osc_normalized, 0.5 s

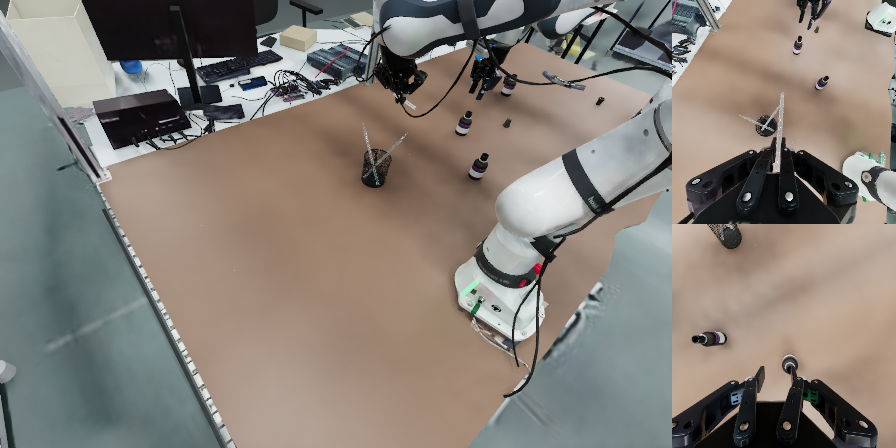R 467 -4 186, 0 14 -99, 90 -43 -6, 45. L 421 496 336, 1 -38 -93, -94 -31 11, 9. Camera -57 1143 755, 46 -46 -76, -63 -77 8

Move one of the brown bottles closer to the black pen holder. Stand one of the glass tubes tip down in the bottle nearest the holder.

[-0.052, 0.166, 0.358, 0.321, -0.025, 0.128, 0.09, -0.011, -0.173, 0.071, -0.322, -0.062, -0.110, 1.00]
